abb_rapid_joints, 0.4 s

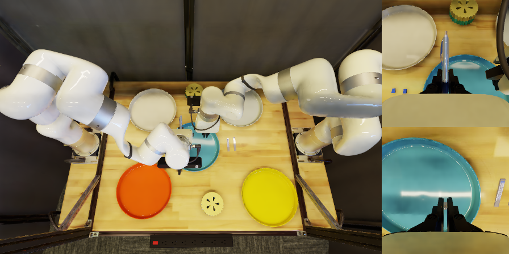R joints -6 16 -61 10 44 78, 27 -34 96, -12 1 -99, -1 -100 -1, 4. L joints -13 12 -58 43 63 50, 28 79 135, 61 0 -79, 0 -100 -1, 10. Camera -306 39 1015, 37 -1 -93, 0 -100 0
T_ROB_R: MoveAbsJ [-6.0,16.3,-60.8,10.1,44.3,78.2], vmax, fine, tool0;
T_ROB_R: g_MoveTo 4.4;
T_ROB_L: MoveAbsJ [-12.6,12.0,-57.5,42.7,63.3,50.4], vmax, fine, tool0;
T_ROB_L: g_MoveTo 9.7;

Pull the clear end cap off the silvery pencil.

T_ROB_R: MoveAbsJ [0.1,19.8,-54.4,0.5,33.5,90.6], vmax, fine, tool0;
T_ROB_R: g_MoveTo 0.0;
T_ROB_L: g_MoveTo 3.8;
